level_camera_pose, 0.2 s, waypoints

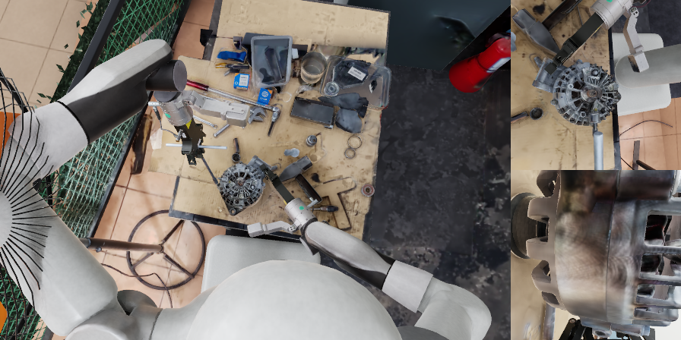R 30 1030 225, -55 30 78, -17 -95 25, 22. L -138 849 234, 16 93 -34, -20 -31 -93, 8. Camera 1103, 0 98 22, 100 0 0
R507757306445530578483405525022 L465712308516593466480469407008

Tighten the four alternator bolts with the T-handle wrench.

R507758306444530577483405524000 L466713308517592466480469407000
